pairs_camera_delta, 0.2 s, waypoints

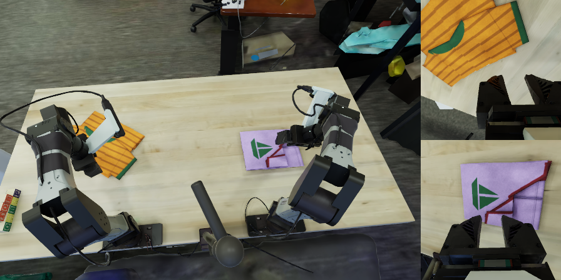R 269 13 837, -37 18 91, 93 9 35, 38. L -399 74 786, -7 36 93, 49 82 -28, 41. Camera 851, -1 -48 -87

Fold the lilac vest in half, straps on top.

R: position x=-16 y=+18 z=-5 rotation rx=-1.4 ry=+9.6 rz=-4.4 grip=+1 | L: position x=+0 y=+0 z=+0 rotation rx=+0.1 ry=+0.0 rz=-0.1 grip=-1
